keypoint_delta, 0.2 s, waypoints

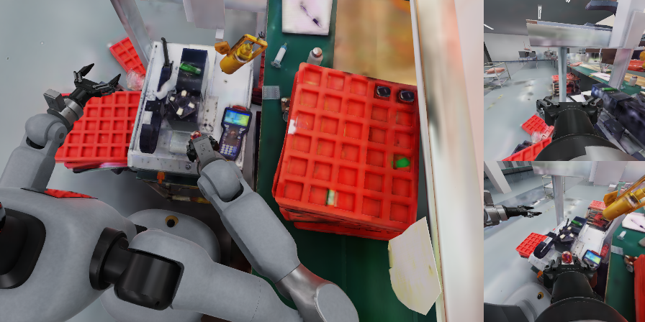R -129 926 335, -28 72 63, 91 1 41, 34. L -444 946 590, 37 28 88, 92 -2 -38, 102. Camera 1116, 1 96 27, 100 -1 0

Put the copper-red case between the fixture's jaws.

R491489533525502507462501481
